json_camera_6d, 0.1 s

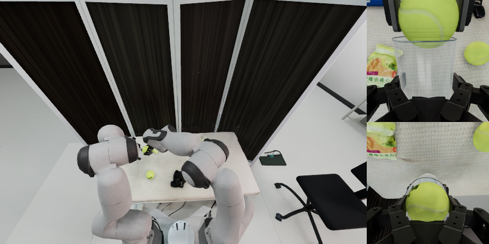R -288 219 1080, -65 53 54, -2 71 -71, 60. L -346 264 1126, 60 58 56, -2 70 -71, 71. Camera 1097, 1 -71 -71
{"right": {"position": [-0.288, 0.219, 1.080], "rotation": [0.757, 0.472, 0.452, -0.018, 0.706, -0.708], "gripper": 0.060}, "left": {"position": [-0.346, 0.264, 1.126], "rotation": [0.803, -0.410, -0.432, -0.022, 0.704, -0.709], "gripper": 0.071}}

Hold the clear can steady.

{"right": {"position": [-0.289, 0.218, 1.079], "rotation": [0.757, 0.476, 0.448, -0.024, 0.706, -0.708], "gripper": 0.079}, "left": {"position": [-0.346, 0.264, 1.126], "rotation": [0.803, -0.411, -0.432, -0.022, 0.704, -0.710], "gripper": 0.031}}
